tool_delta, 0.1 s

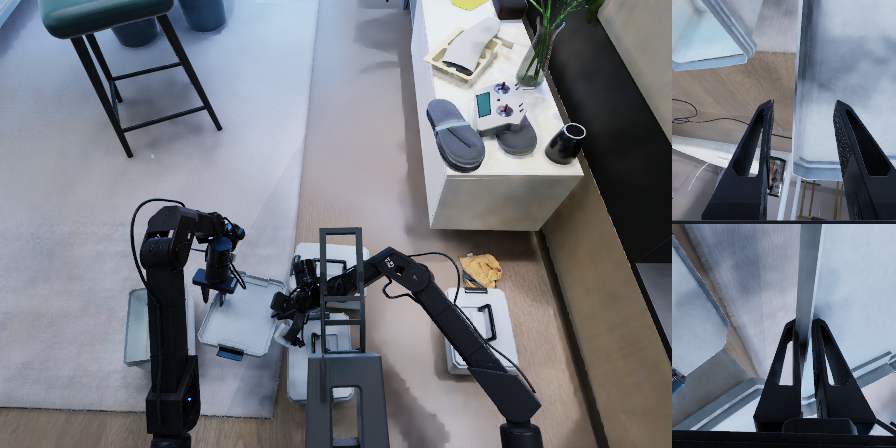R -181 1078 374, -63 77 0, -75 -61 27, 8. L -344 1031 407, -25 88 -40, 96 18 -20, 33. Camera 1291, -1 85 53, 100 2 0

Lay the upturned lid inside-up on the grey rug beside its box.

R500500500500500500492 L500500505500500500501
